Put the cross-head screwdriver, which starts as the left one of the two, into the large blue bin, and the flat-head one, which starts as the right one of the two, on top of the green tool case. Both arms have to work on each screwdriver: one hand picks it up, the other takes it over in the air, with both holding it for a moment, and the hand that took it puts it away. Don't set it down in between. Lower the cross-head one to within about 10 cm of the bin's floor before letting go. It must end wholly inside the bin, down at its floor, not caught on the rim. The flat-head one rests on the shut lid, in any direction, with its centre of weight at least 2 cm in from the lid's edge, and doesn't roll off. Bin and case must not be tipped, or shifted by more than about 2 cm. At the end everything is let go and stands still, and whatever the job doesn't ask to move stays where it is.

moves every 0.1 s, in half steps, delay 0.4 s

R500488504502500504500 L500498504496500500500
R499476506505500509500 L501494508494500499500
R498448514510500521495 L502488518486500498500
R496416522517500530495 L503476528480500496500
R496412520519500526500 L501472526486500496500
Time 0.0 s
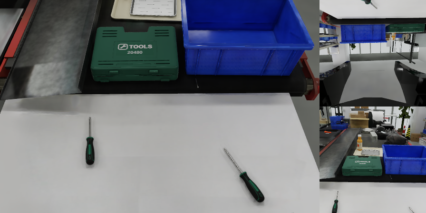C553 R573680301492514599400497493086 L426679298504515599400508503086

R493400523523498529495 L504472537485498494494
R489396527523496531495 L504474549478498496494
R489400527523496529500 L504472551480498496500
R486394531524494533495 L507476561480498496500
R482392532524492535495 L510486572476496495500
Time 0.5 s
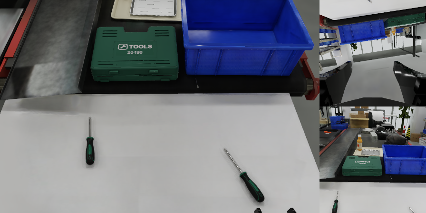C553 R572673304490511599402481492080 L426679302504528596400509501084

R483402528523492531500 L511488566480496498500
R480404530523490531500 L514492572482496498493
R476406532520486533500 L515502576480496500493
R477412530519486528500 L514506570480496500500
R473410529519484528492 L514514570482496502500
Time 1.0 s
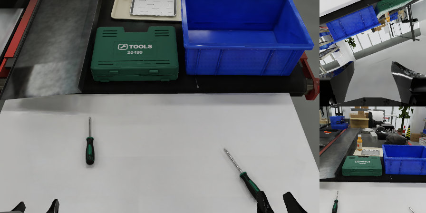C553 R568659310485499599409460485073 L426677313503546589401511497081

R468412531519480528492 L514524570480496502500
R471418527519482524500 L511522562482496502500
R465420524517478526500 L511526562483496504495
R461422526517476526500 L511532562483496504495
R465428522515478526500 L508532553485494504500
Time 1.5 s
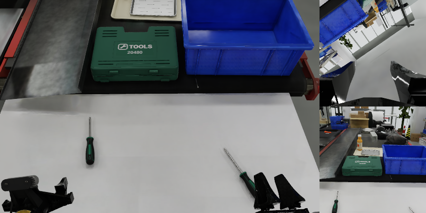C553 R563649316479491597421443477066 L429682328501559581401511494074

R461430522515478526493 L508534551485494504500
R461432522513476528493 L508538553485494504500
R463434520513478526500 L507532547487494505500
R462436518511476525500 L507536545489494507495
R458442519511474525500 L507538545489494507495
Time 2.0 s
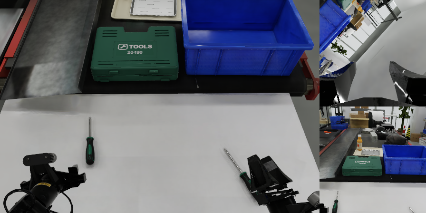C553 R557641323468482593437430465063 L433691341500569572401509492070

R462440514511476525500 L504532539491494507500
R460444512509474525493 L502534536491494509500
R463446510509476525493 L502532534493494509500
R465448508509476523500 L500526532495494509500
R477450503510484517500 L496508522497494508500
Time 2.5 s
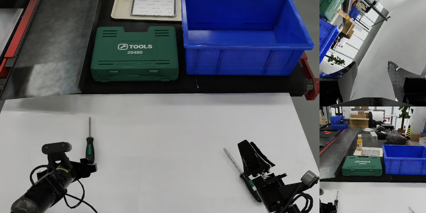C553 R549637329458477588457420458059 L436705350499577564401507490066

R482452500510486515500 L494498517499494508500
R482452498511486513500 L492492515501494508500
R482454498511486513500 L492490515501492508500
R486454496511488513500 L490486513501492508500
R491454495511490511500 L489482511503494508500
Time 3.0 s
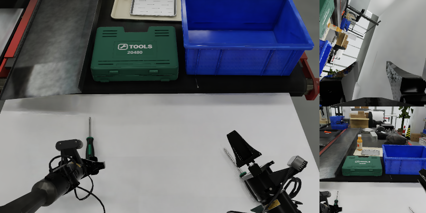C553 R542635333450473582474414456053 L439716356497582558401504489066

R493456495511492509500 L485478508503494508500
R493456493511494509500 L485476508503492508500
R495456493511496509500 L487474511503492508500
R497456494511494509500 L487474511503492508500
R501454494513496510500 L483470506505492509500
